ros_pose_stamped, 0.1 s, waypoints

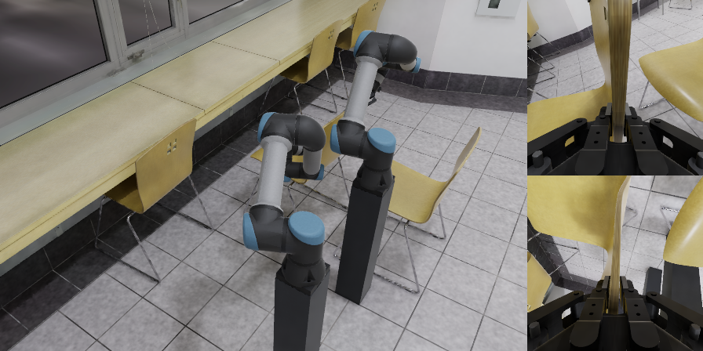R 309 -807 35, 15 68 -72, -96 -6 -26, 11. L 368 -439 -43, -15 -87 -47, -92 30 -25, 11. Camera -466 1230 1249, 44 -65 -62, -83 -56 0
right_pose: {position: {x: 0.3089, y: -0.8072, z: 0.0354}, orientation: {x: -0.706, y: 0.602, z: 0.173, w: 0.330}}
right_gripper: {position: 0.0112}
left_pose: {position: {x: 0.3684, y: -0.4394, z: -0.0427}, orientation: {x: 0.453, y: -0.729, z: 0.382, w: 0.344}}
left_gripper: {position: 0.0105}

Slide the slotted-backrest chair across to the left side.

right_pose: {position: {x: 0.3085, y: -0.8061, z: 0.0336}, orientation: {x: -0.706, y: 0.604, z: 0.175, w: 0.325}}
right_gripper: {position: 0.0000}
left_pose: {position: {x: 0.3631, y: -0.4388, z: -0.0426}, orientation: {x: 0.454, y: -0.728, z: 0.379, w: 0.347}}
left_gripper: {position: 0.0005}
